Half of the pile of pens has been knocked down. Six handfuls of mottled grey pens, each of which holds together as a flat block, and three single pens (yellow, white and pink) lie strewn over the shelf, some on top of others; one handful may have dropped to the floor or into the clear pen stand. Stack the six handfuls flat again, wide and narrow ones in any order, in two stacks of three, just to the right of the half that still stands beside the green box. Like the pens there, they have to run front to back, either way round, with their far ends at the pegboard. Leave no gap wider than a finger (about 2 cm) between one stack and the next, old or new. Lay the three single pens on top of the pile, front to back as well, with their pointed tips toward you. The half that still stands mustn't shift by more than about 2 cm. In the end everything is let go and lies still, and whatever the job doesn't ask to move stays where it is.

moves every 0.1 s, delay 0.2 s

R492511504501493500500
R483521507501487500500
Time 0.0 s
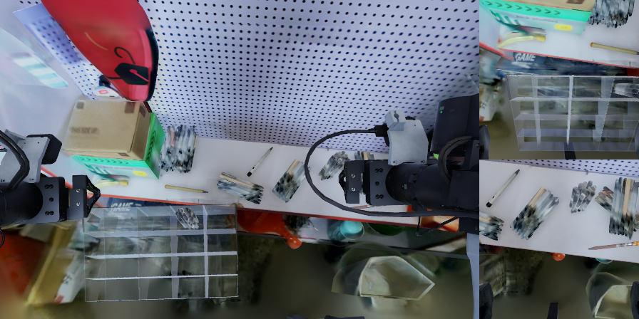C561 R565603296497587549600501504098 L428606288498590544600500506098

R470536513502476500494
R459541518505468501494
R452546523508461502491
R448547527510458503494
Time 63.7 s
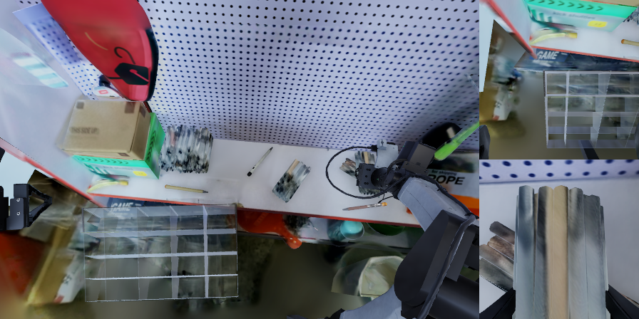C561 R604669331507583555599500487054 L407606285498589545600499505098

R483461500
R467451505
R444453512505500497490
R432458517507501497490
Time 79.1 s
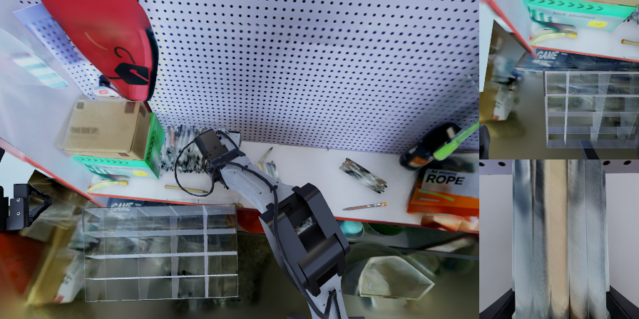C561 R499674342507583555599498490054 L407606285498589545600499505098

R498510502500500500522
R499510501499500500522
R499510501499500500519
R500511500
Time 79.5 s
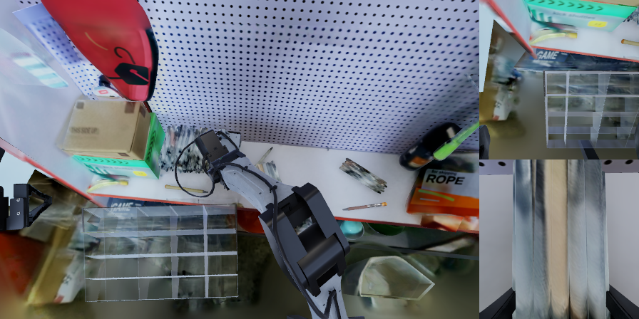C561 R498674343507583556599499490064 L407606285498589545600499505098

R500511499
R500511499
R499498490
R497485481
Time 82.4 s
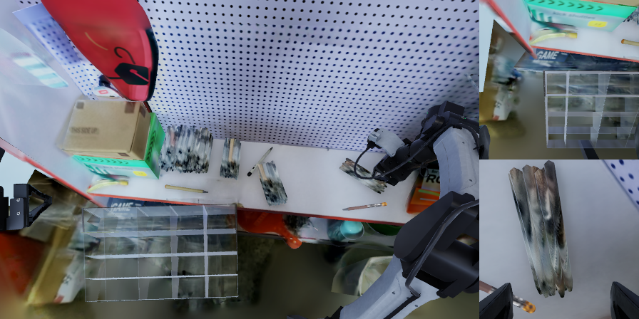C561 R609656328496598520573489567070 L407606285498589545600499505098

R494502495497499504500
R494503496498499504500
R495504497498500504500
R496504498499500503500
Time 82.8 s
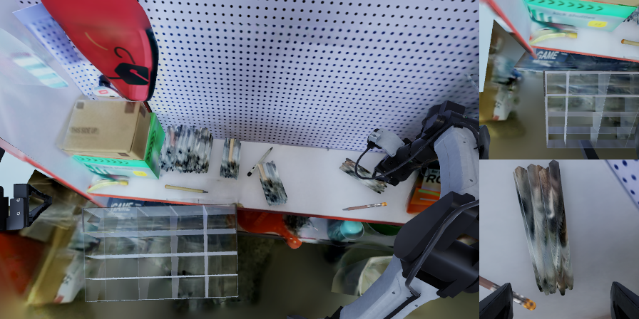C561 R608656327495598519572490569070 L407606285498589545600499505098

R497502500
hold
hold
hold
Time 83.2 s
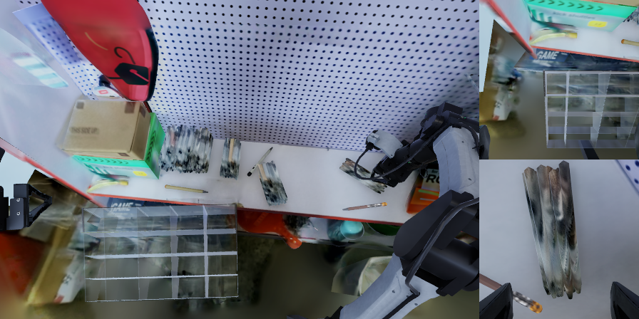C561 R607657327492598517572493569070 L407606285498589545600499505098

hold
R501510500
R501520500
R501530500
R501535500
R503534503
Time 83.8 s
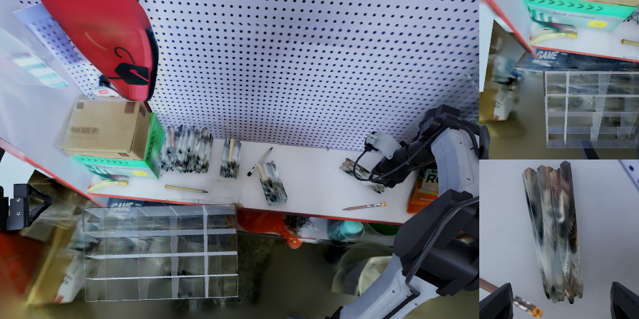C561 R607660326492598517572494569070 L407606285498589545600499505098

R503532504502499499500
R503528505
R503525504
R503521504
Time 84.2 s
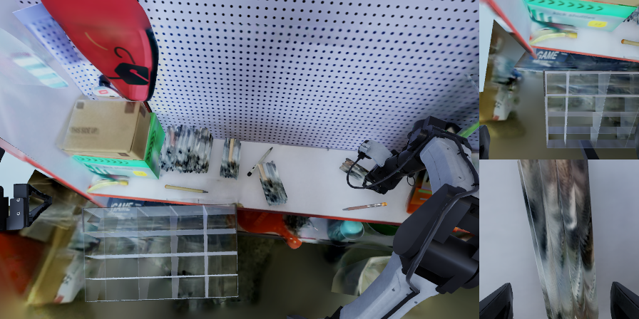C561 R606669326491598516572495569070 L407606285498589545600499505098

R502518502
R501513501
R501510500
R501507500
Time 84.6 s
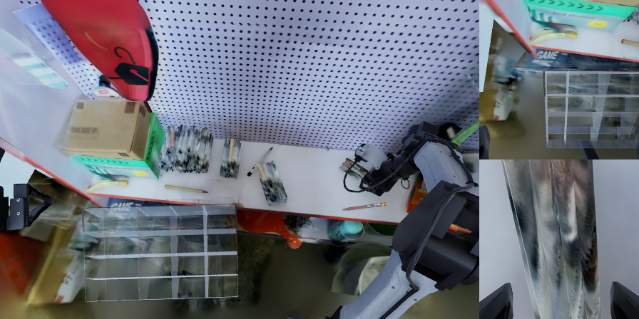C561 R607674327492598518571494570070 L407606285498589545600499505098

R500507499
R499507498
R499507498
R499506498
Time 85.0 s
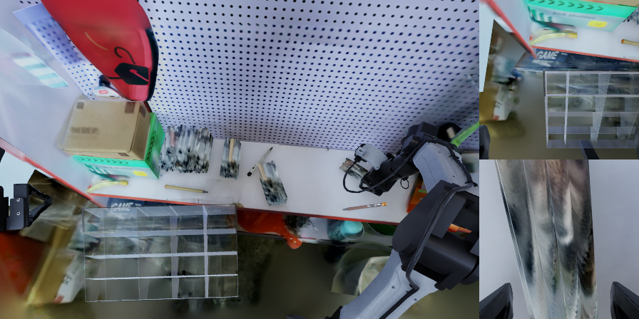C561 R607675327492598519571492570070 L407606285498589545600499505098

R500504499
hold
hold
R500501499499500500460
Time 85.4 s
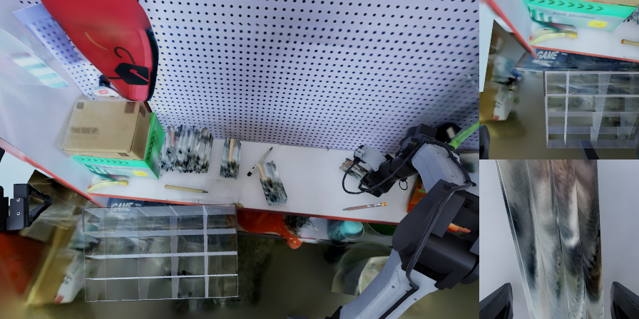C561 R607676327492598518571493570070 L407606285498589545600499505098

R500501499499500500460
R500501499499500500460
R500500499499500500462
R500500499499500500462
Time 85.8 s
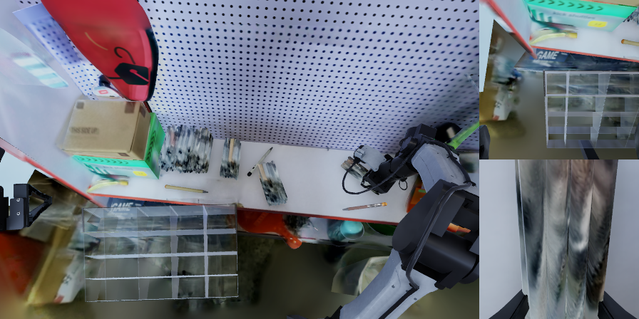C561 R607676327492598518571493570040 L407606285498589545600499505098

R501500499499500500462
R501485499
R501470499
R483459501500504500490
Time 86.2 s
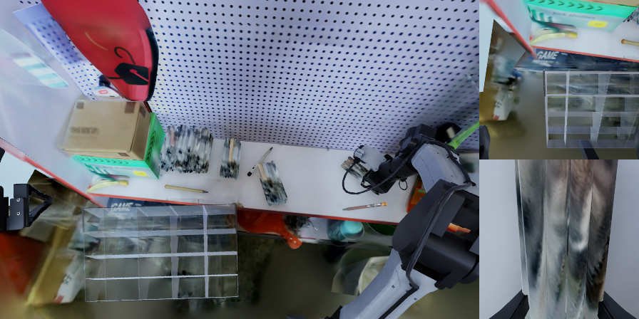C561 R607676327491598518571493570039 L407606285498589545600499505098

R467450506501508499490
R442456507501514499490
R423460510502518499490
R415467510503523499490
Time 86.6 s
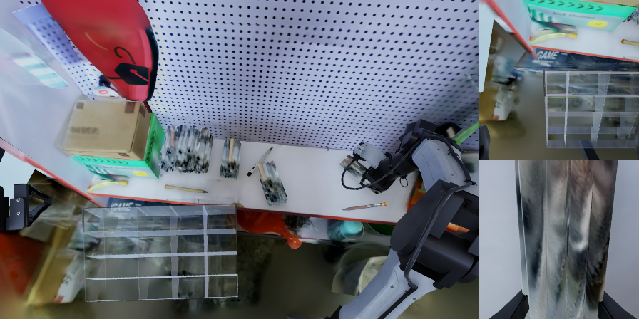C561 R602672327490598515573497568039 L407606285498589545600499505098

R419473512503526499490
R425476515505529498490
R427476516506530498490
R426475516506531498490
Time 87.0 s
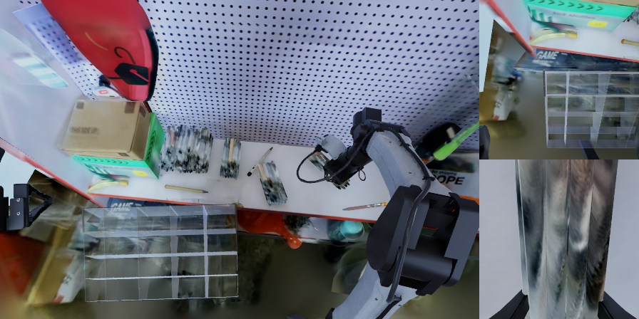C561 R572667328491599511581501558039 L407606285498589545600499505098

R426473517507531499490
R426472519508531499490
R426473521508532500490
R425480520506532500490
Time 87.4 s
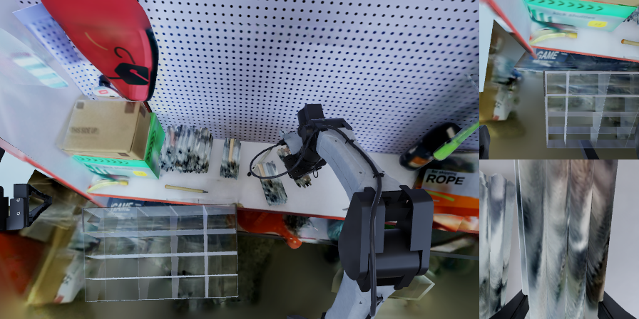C561 R546666330496599512592499540039 L407606285498589545600499505098

R425486516503531500490
R428487513503530500490
R432485512503529500490
R447488510503526500490
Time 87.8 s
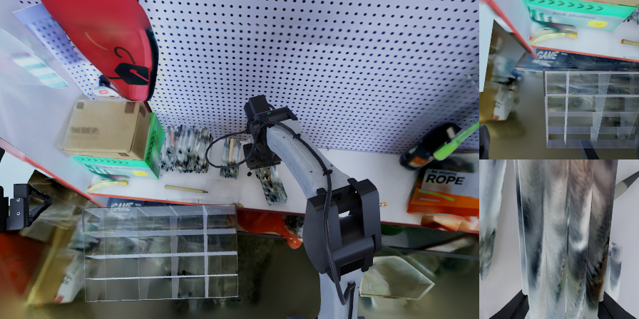C561 R518663336498599515598500519039 L407606285498589545600499505098

R460492511503523499490
R480502511503518498490
R491508512503514497490
R500504509503510497490
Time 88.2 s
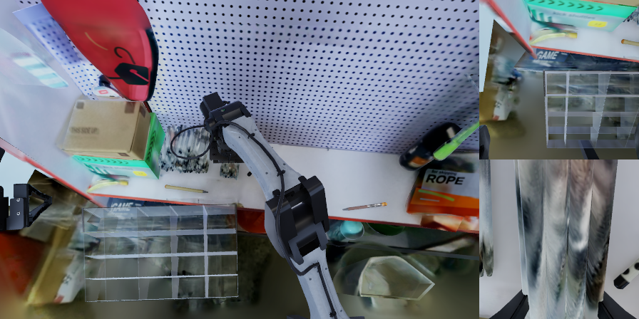C561 R497664339498599516600502501039 L407606285498589545600499505098

R502494510505507498490
R502486509506505499490
R502485509506504499490
R502485509506503499490
